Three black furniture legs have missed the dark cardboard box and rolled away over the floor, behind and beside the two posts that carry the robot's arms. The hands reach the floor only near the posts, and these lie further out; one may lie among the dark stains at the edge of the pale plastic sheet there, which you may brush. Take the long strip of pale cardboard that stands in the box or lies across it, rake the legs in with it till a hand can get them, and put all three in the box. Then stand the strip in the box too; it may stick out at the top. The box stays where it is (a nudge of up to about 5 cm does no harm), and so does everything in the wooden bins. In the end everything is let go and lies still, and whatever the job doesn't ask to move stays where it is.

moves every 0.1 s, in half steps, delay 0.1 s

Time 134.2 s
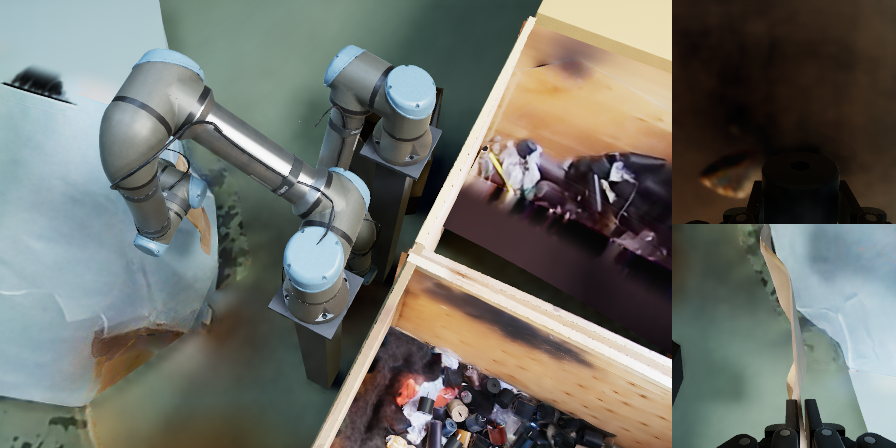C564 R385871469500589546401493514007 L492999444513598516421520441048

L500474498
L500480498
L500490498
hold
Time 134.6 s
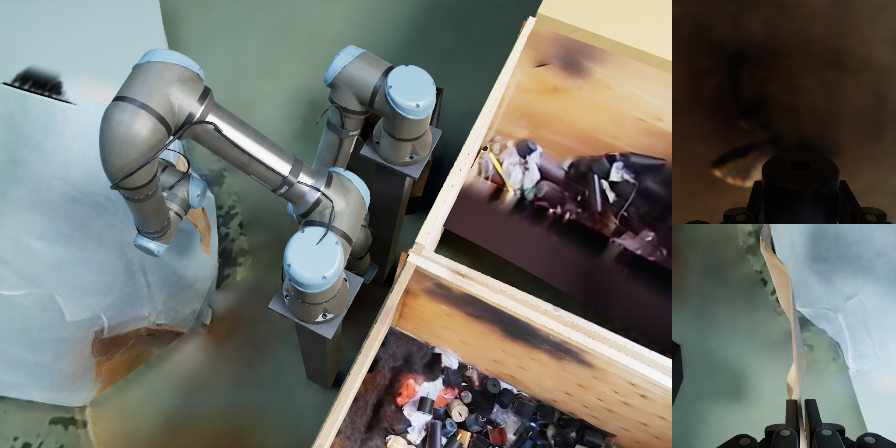C564 R385871469500589546401493514007 L492999444513598516421520441048

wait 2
L498498502
L494490504500506498490
L488478512500512492490
L482464518500520488490
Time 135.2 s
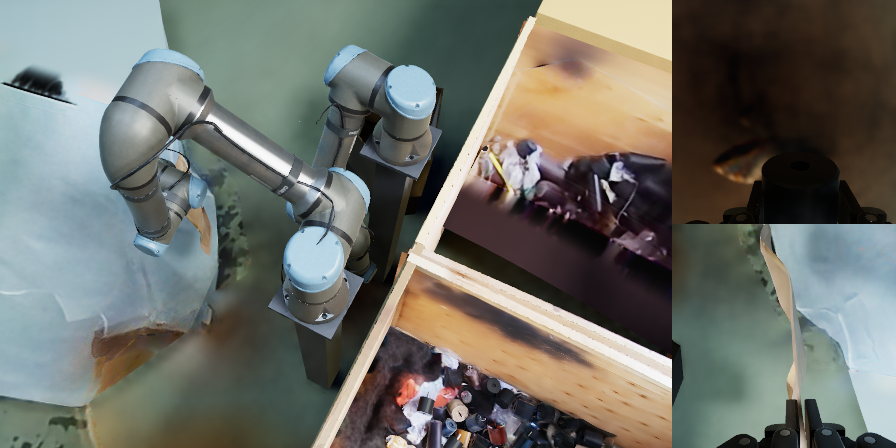C564 R385871469500589546401493514007 L492999444514598515421520443048

L478450528500524482490
L475434536498530480490
L473416546496536476490
L473400558494540476490
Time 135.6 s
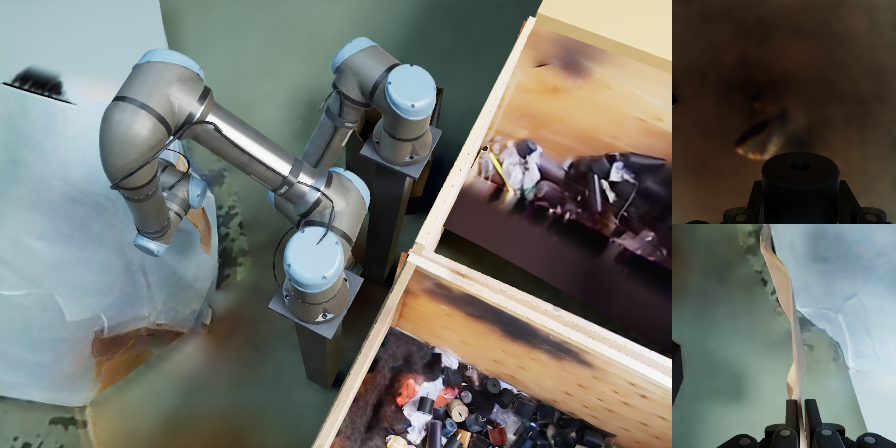C564 R385871469500589546401493514007 L488999449527596512415529456048

L477382568490544474490
L483366578486546476490
L493352584482550476490
L505342588480550478490
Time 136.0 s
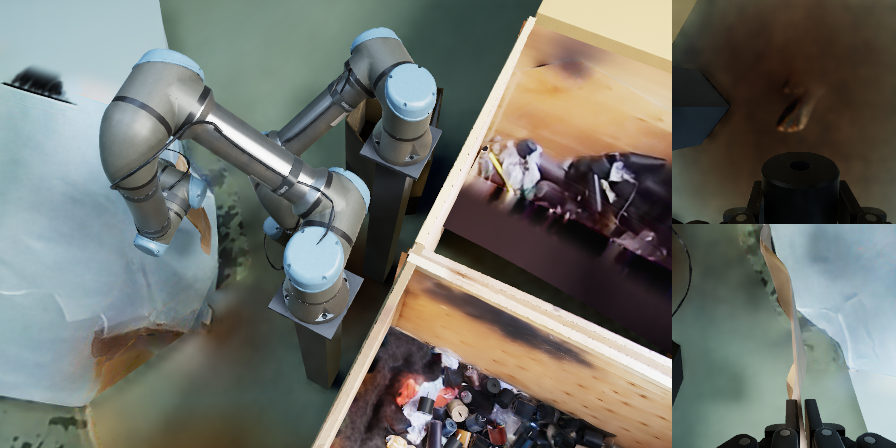C564 R385871469500589546401493514007 L484999462543590496411541478048

L517332588476552480490
L531328586474552484490
L541328581474552488490
L549332571476548492490
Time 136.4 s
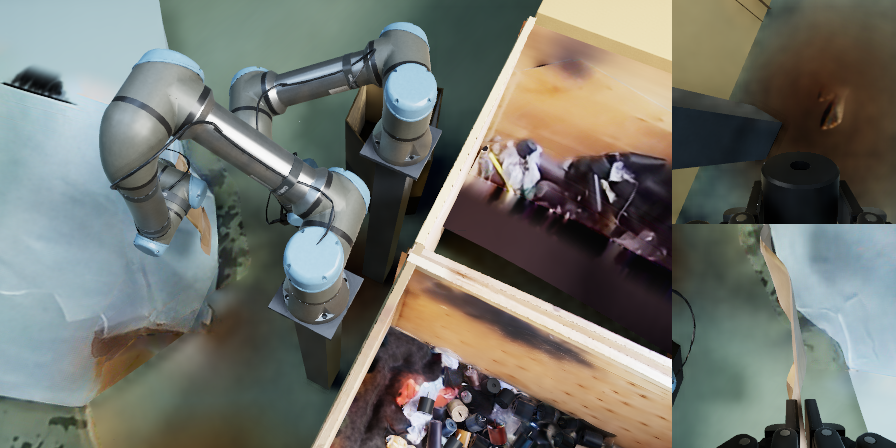C564 R385871469500589546401493514007 L488978477547582468414550500048

L553340559476544494490
L555352547478540496490
L552372535480536498490
L546394523486530500490
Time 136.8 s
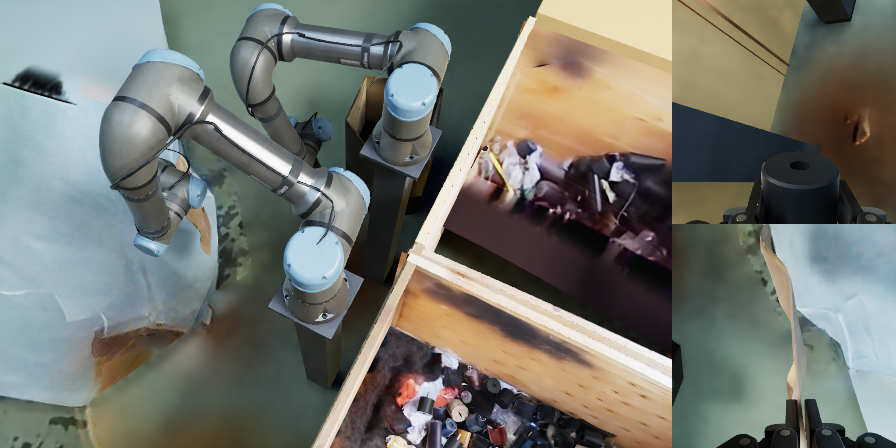C564 R385871469500589546401493514007 L497950487538574444418555516048

L534422514490524502490
L522450508494514500490
L508478504496506500490
L502494500
